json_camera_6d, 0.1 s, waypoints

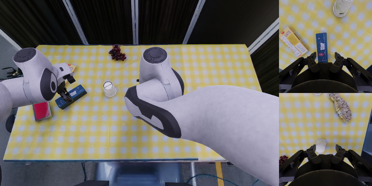R 40 20 755, -1 40 92, 0 92 -40, 75. L -366 8 801, -1 39 92, 59 75 -31, 70. Camera 835, 1 -39 -92
{"right": {"position": [0.040, 0.020, 0.755], "rotation": [1.000, 0.008, 0.011, -0.003, 0.918, -0.396], "gripper": 0.075}, "left": {"position": [-0.366, 0.008, 0.801], "rotation": [0.810, -0.535, 0.239, 0.586, 0.747, -0.314], "gripper": 0.070}}

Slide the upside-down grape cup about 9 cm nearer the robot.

{"right": {"position": [0.007, 0.003, 0.798], "rotation": [1.000, 0.015, 0.006, -0.012, 0.919, -0.393], "gripper": 0.075}, "left": {"position": [-0.373, -0.003, 0.820], "rotation": [0.783, -0.569, 0.252, 0.622, 0.723, -0.300], "gripper": 0.070}}
